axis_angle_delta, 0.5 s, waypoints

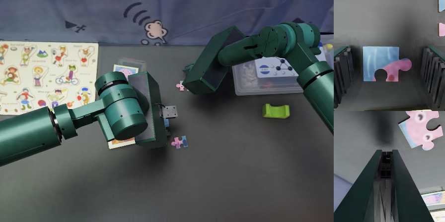R 534 -66 40, 24 39 -89, -85 53 0, 2. L 396 2 19, 4 -26 -96, -99 -14 0, 54. Camera 221 -8 714, 28 0 -96, 0 -100 0

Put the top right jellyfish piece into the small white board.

right gripper: 0.2
left position: 0.4 0.0 -0.5; rotation: -0.28 0.65 -0.70 1.1; gripper: 3.4
